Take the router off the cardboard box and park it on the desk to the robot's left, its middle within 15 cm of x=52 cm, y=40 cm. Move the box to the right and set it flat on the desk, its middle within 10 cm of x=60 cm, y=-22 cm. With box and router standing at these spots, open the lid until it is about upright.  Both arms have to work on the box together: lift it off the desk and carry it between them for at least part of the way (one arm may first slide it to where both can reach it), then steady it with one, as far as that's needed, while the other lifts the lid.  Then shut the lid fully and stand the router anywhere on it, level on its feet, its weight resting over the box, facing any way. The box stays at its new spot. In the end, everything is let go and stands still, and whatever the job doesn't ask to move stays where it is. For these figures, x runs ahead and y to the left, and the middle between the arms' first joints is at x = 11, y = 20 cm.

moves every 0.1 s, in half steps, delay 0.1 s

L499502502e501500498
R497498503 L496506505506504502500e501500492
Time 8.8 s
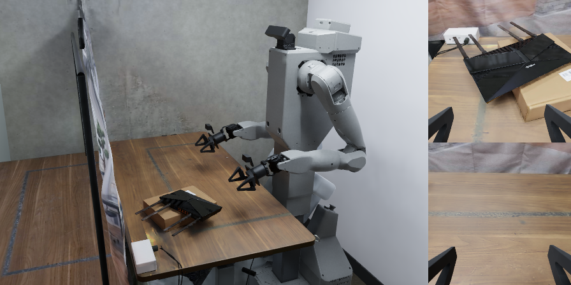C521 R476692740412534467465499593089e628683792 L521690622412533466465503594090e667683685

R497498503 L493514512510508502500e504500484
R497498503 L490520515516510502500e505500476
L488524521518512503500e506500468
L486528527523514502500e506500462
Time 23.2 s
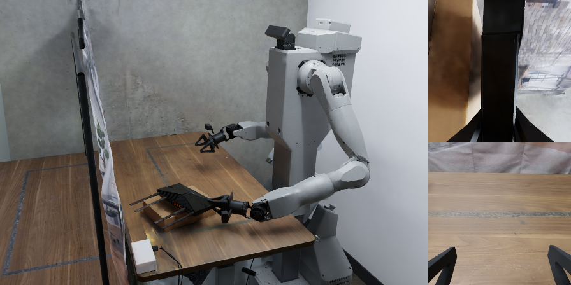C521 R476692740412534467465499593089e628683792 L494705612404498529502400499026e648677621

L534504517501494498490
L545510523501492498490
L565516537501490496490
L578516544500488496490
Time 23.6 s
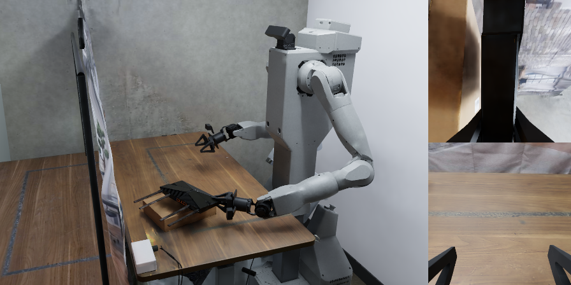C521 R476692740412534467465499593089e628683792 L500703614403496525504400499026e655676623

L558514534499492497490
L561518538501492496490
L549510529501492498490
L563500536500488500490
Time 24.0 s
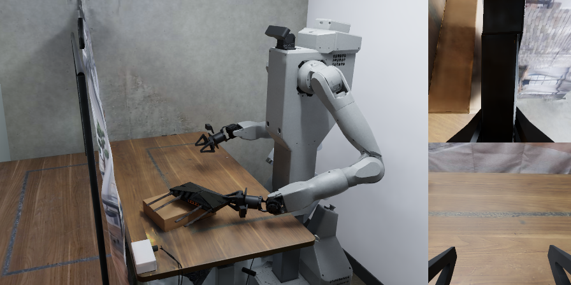C521 R476692740412534467465499593089e628683792 L511704620402498518502400499026e667674628

L559516535499490497490
L570514541501488498490
L559514535501492496490
L569506539501488498490
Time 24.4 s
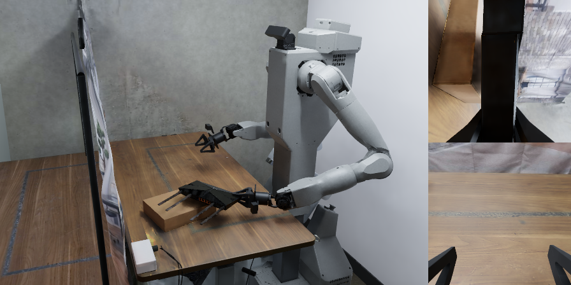C521 R476692740412534467465499593089e628683792 L522704626401497511502400499026e678671635

L558508532499490497490
L579506545500486500490
L604514560501484498490
L623508570500478500490
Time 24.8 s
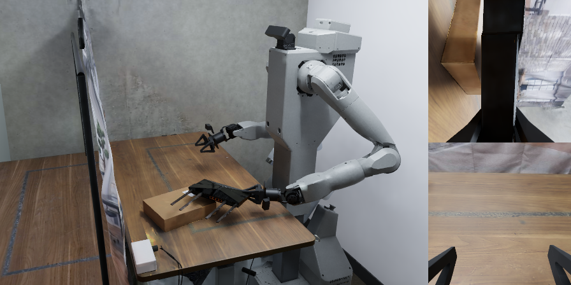C521 R476692740412534467465499593089e628683792 L534703632400497503503400500026e689666642

L640514578501478496490e605428590
L645514580501476496490e604418594
L650510584501476496490e601408595
L653514587500474496490e592404596
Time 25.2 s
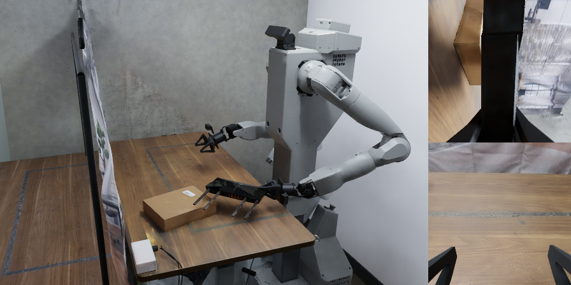C521 R476692740412534467465499593089e628683792 L553704641401497491503400499026e704656654

L657520589500474496490e566394448
L645546582500476496490e544420429
L632570575498482493490e525446433
L603590551495490492490e504482461
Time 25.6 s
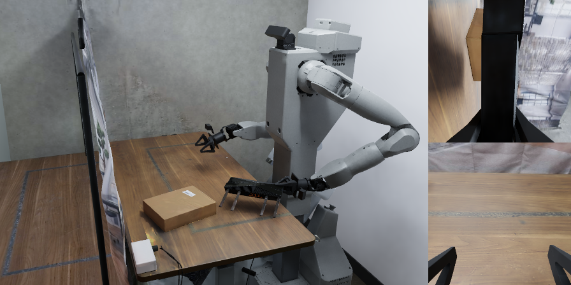C521 R476692740412534467465499593089e628683792 L574707653403496475505400498026e713646657

L558598528497496490490
L517576511
L493540506e473534486
L494526511e474524467
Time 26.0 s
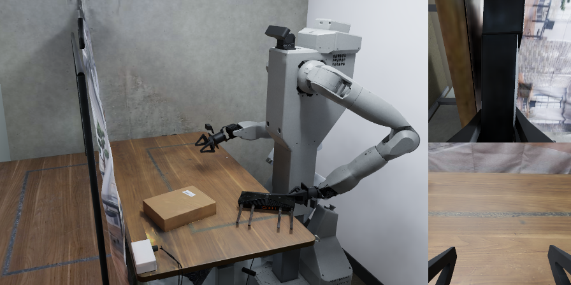C521 R476692740412534467465499593089e628683792 L586724657405501470500400499026e712646654

L497528507496504499490
L501514503494504498532
L502510505497502497532e495502490
L504508506499502497528
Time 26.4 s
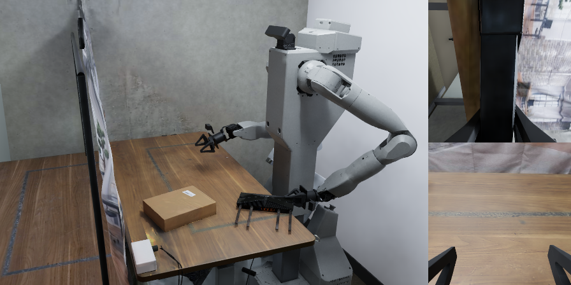C521 R476692740412534467465499593089e628683792 L585726658404498471502400500038e709649650

L504512506500502496508
L507516509500502494500
L507516509500502494500
L506510507
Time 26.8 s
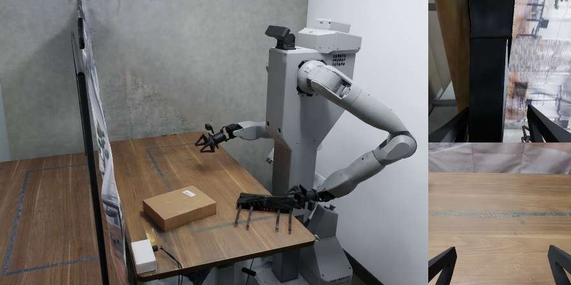C521 R476692740412534467465499593089e628683792 L584725658404496471504400501056e709649649

L505508504
L503506503
L501504503
hold
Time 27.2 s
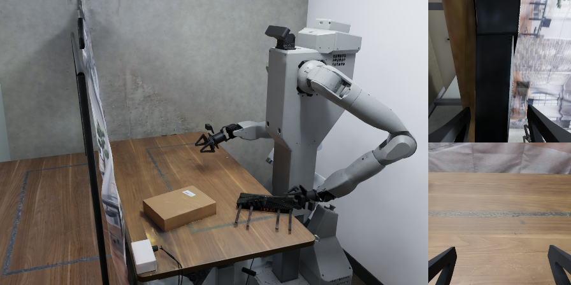C521 R476692740412534467465499593089e628683792 L584726658404498471502400500056e709649649

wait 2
L518500504
L535500509
L563502519
L583504524e519464477
L571494520499502497500e514462458
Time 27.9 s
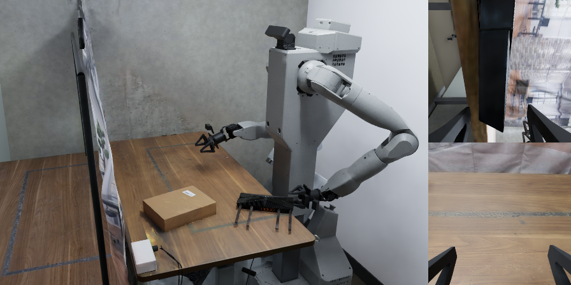C521 R476692740412534467465499593089e628683792 L591726661404497471503400501056e711646649

L550482510495506496500
L517446494485512499500
L497416497481518499500e492444395
L476394491474526497500e465432342
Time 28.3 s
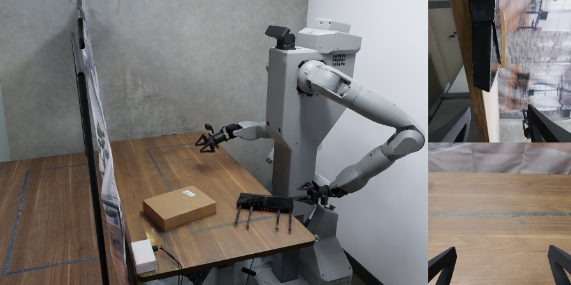C521 R476692740412534467465499593089e628683792 L600720664403498476501400506056e713639640

L460386481462534492500e437416303
L430390470452544493505e402416282
L404388460443554494505e368408265
Re496500511 L373408446435560491500e339410263
